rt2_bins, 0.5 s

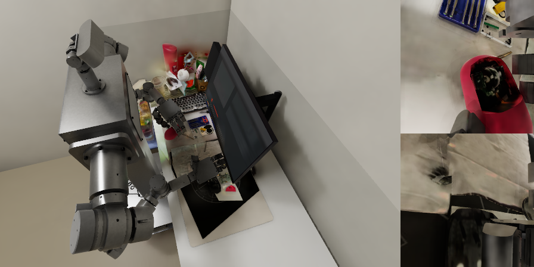R 347 -106 36, 11 53 -84, -94 33 9, 85, tips -60 -46 148, -84 -142 146, -62 -164 144, -6 -90 64. L 223 139 72, -7 -5 -100, 74 -67 -1, 48, tips -57 82 129, -68 144 127, -40 155 127, -11 105 32. Camera 181 -537 973, 16 55 -82, 96 -28 0

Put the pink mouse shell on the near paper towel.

0 127 137 128 127 128 128 76 128 128 128 128 128 128 127 126 128 128 128 128 128 128 128 128 128 128 163 128 128 128 128 128 128 128 128 128 128 128 128
